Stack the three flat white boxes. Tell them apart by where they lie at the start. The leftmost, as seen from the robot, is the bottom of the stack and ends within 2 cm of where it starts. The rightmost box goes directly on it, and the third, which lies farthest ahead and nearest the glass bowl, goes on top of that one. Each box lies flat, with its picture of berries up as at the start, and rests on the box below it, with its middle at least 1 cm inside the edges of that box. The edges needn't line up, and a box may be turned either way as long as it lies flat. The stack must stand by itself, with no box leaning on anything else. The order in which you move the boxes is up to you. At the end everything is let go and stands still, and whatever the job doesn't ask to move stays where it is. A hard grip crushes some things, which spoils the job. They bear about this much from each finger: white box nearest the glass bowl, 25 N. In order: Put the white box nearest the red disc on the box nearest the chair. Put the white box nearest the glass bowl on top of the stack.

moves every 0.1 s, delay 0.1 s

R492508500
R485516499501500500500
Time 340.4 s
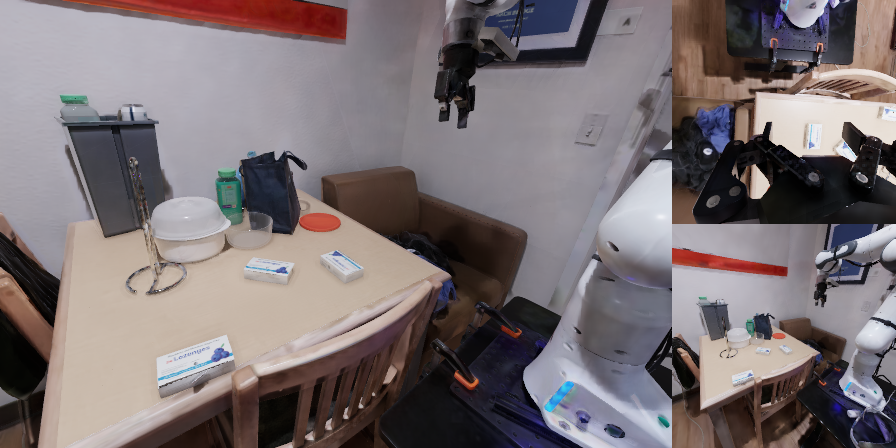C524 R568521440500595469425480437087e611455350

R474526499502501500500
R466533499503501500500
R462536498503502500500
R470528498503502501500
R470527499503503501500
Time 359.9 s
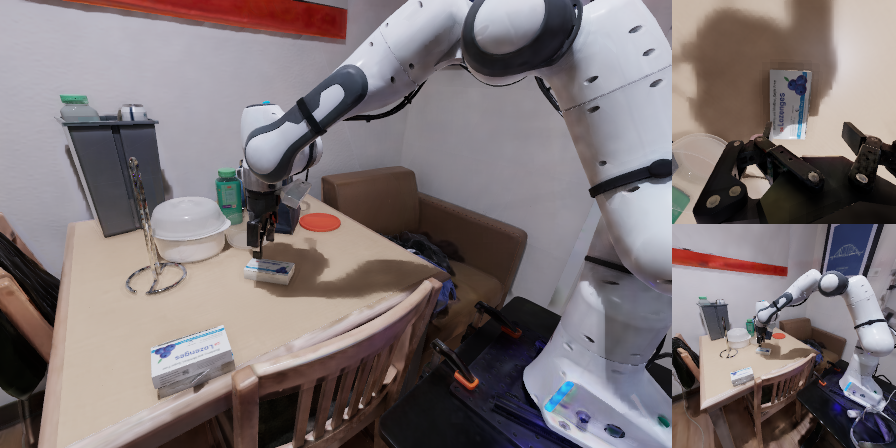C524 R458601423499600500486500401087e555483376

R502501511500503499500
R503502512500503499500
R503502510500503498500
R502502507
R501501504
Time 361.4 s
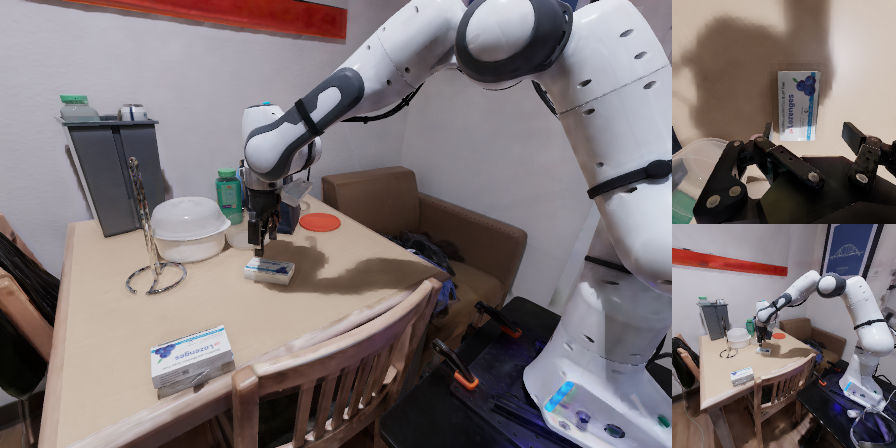C524 R458602427501600500482500402087e554485377

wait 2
R500508502
R499516504
R500527505
R499535505
R497536505
R495535505501499503500
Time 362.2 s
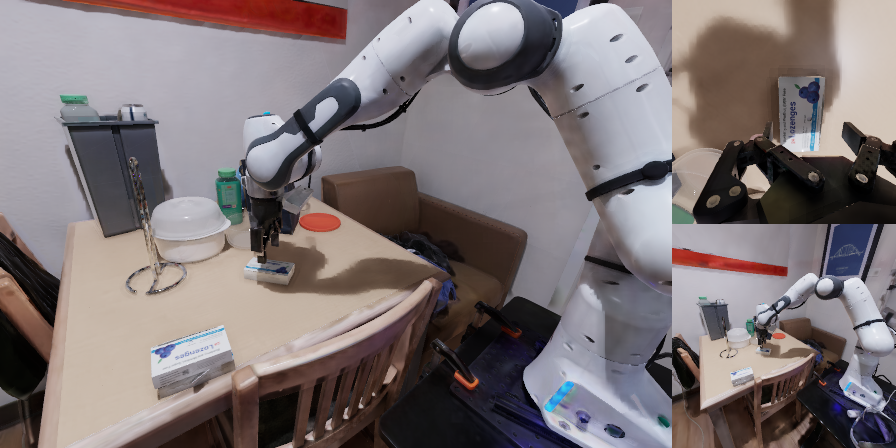C524 R460608427503600499482499402087e553487378

R494528504502499503500
R493523504502499503500
R495515503502499503500
R497510502502499503500
R498506502502499502500
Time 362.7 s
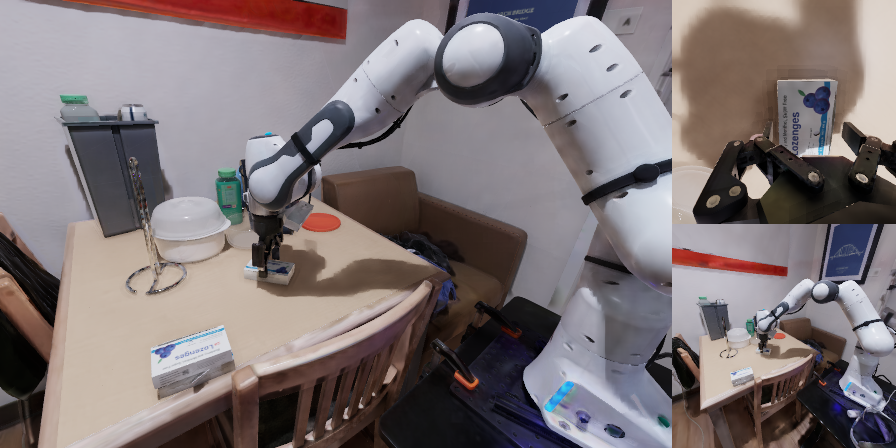C524 R460618427502600498481499402087e550492380

R498503502502499502500
R498502502502499502500
R498501502502499502500
R498502503502499502474
R498502503502499502474
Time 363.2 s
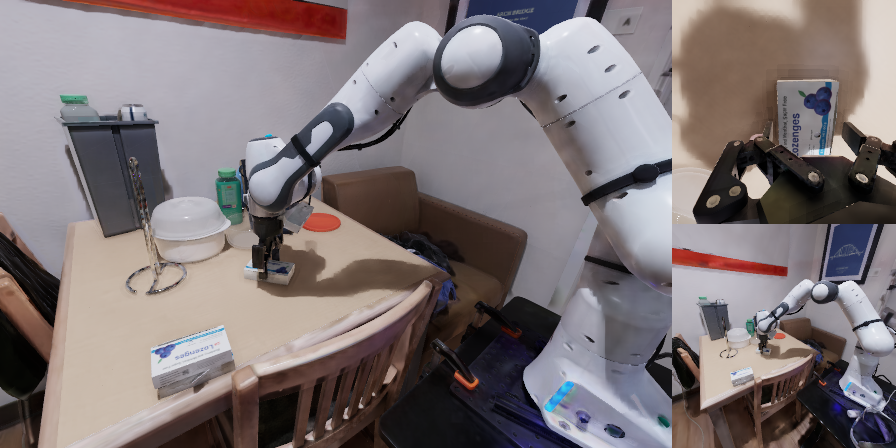C524 R460619427502600499481499402086e550492380

R499502502501499502477
R500502501501499501487
R502502500
R502501500
R502494499
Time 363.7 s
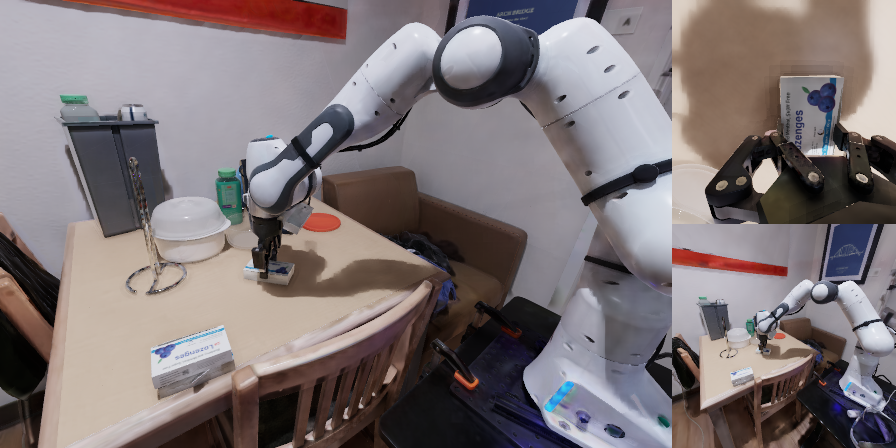C524 R459619428500600500482500402061e550492380

R502487499
R501470496
R500454493
R501443488
R503438481
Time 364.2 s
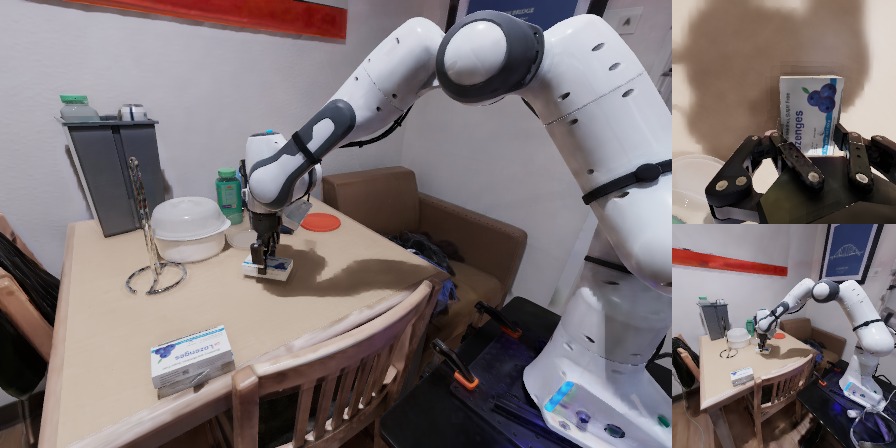C524 R457614428499600501482501402061e551490379

R505447480
R507459480498501498500
R509475485498501498500
R509487488497501498500
R509493491497502498500
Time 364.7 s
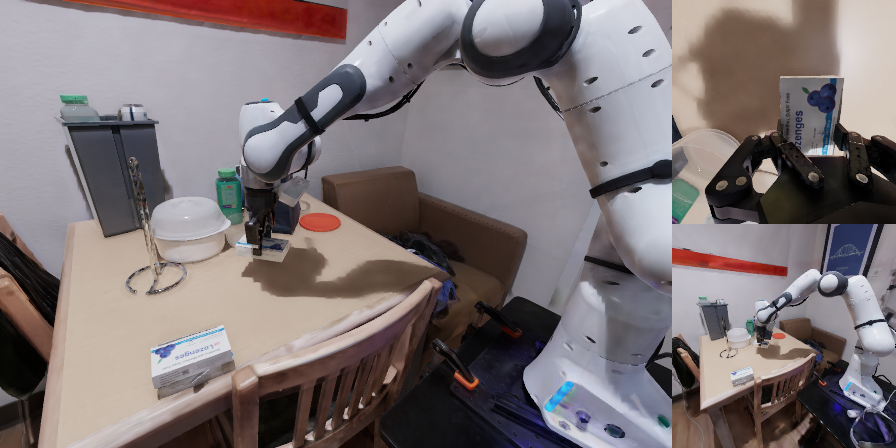C524 R456600425498600502484502401061e555483375

R508494492497502498500
R506493493497502498500
R506492493497502498500
R504491494498501499500
R502492495
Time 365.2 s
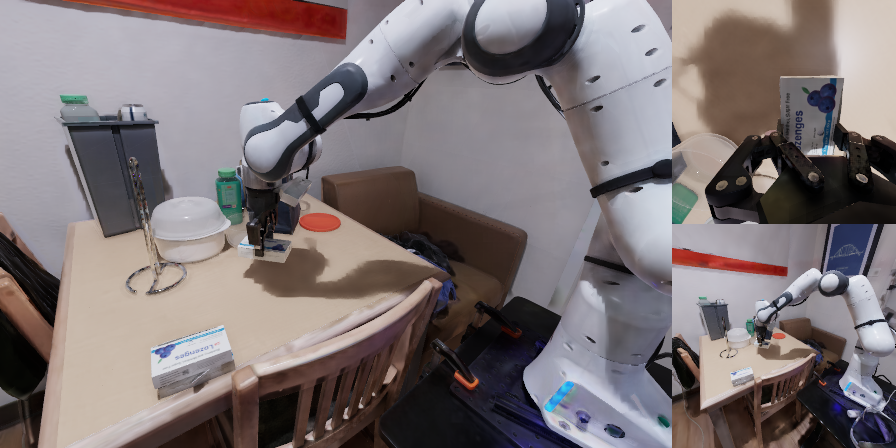C524 R458599424500600502483502401061e555482375

R501495496
R502499497
R501502499
R501502500
hold
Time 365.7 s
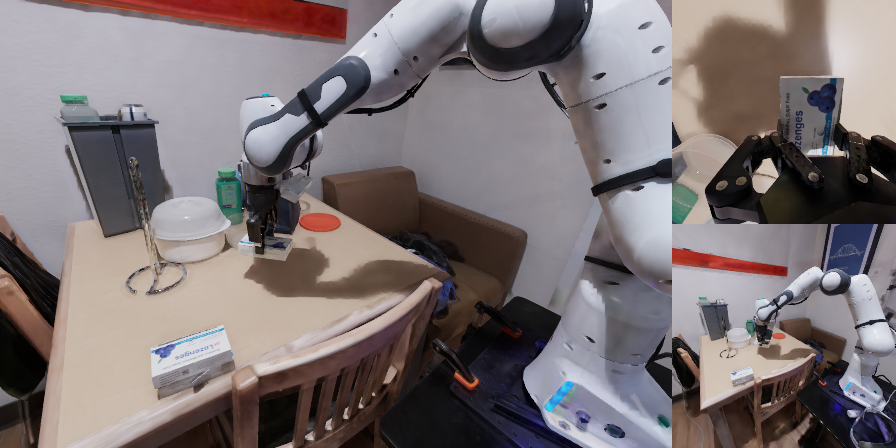C524 R458598423500600500483500402061e556481374

hold
R498500500
R498500500
R498500501
R498501501
R498501501
R498501501
R494499492500498500500
R490498482500497500500
R487496469500494500500
R486494460500491500500
R488493455501490499500
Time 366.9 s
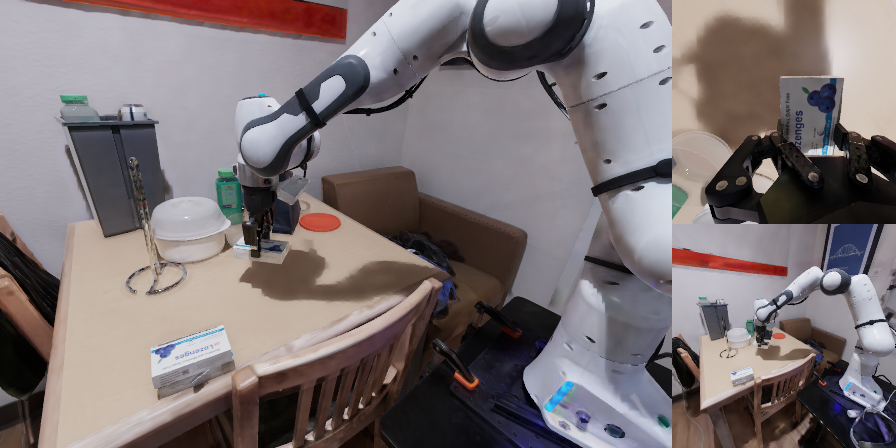C524 R456597417500600499486499401061e556481373

R491493453501488499500
R494493454502487499500
R495493456502485499500
R499495471503489499500
R499496472503488499500
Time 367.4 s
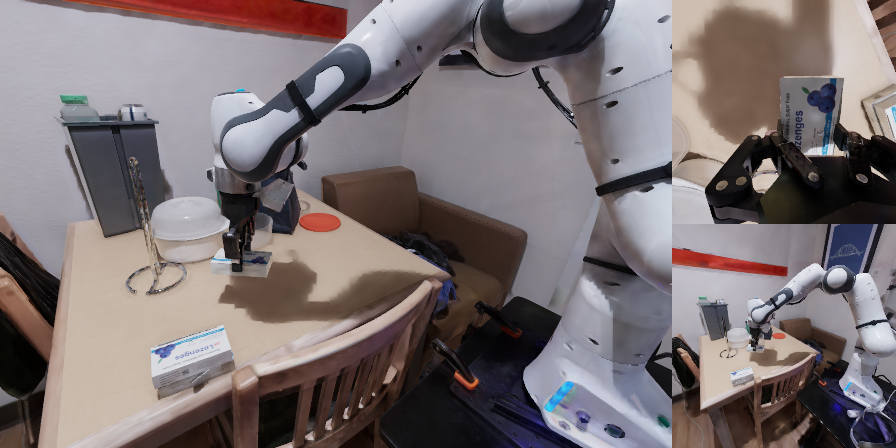C524 R450595398499600497499497400061e555479368

R498497470503486499500
R496497464503483499500
R498498473503487499500
R497498471504486499500
R496499469504485499500
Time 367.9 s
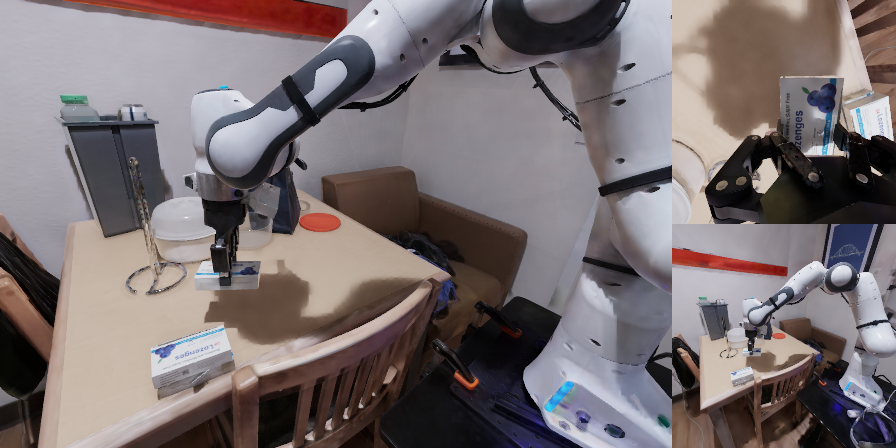C524 R447594385499600497514497401061e554478364

R494499464504483499500
R496499473503487499500
R496501471503487499500
R495502470503486499500
R494504468503485499500
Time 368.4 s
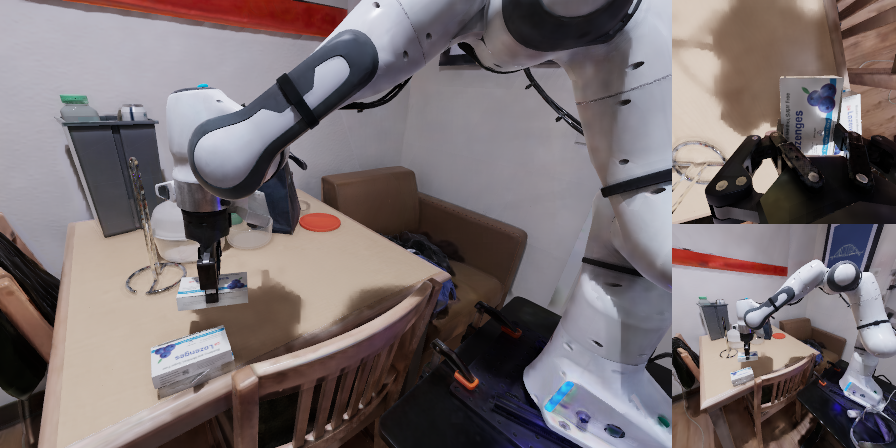C524 R444594371499600497529498404061e553478361

R492507463503485499500
R491510463503485499500
R492512471503488499500
R491515478503490499500
R490516484503492499500
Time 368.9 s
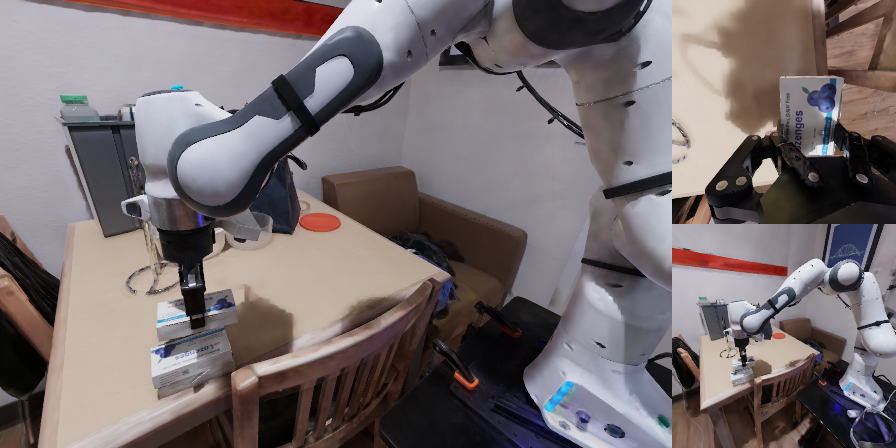C524 R442595356500600497544498410061e552479357

R489517488503493500500
R488514492503495500500
R487515496503496501500
R487515499502497501500
R487515501502498501500
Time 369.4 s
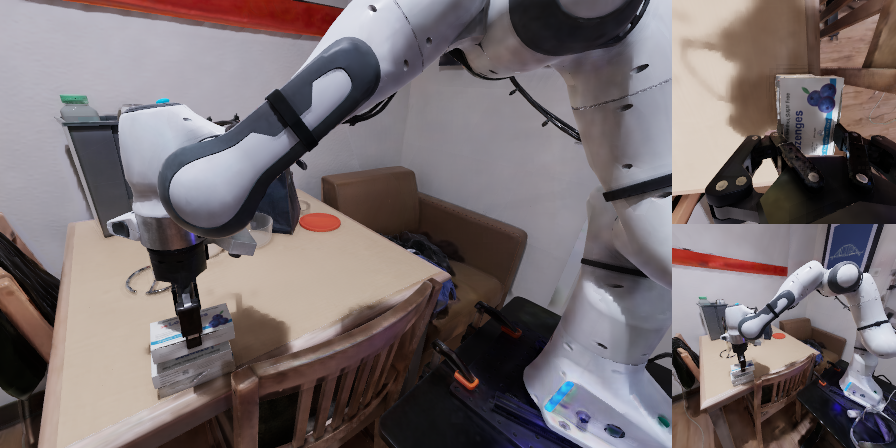C524 R443599350501600498549498413061e550480356

R487515502502498501500
R487513502503498502500
R490513502503498502500
R492512502503499502500
R493511503503499501500
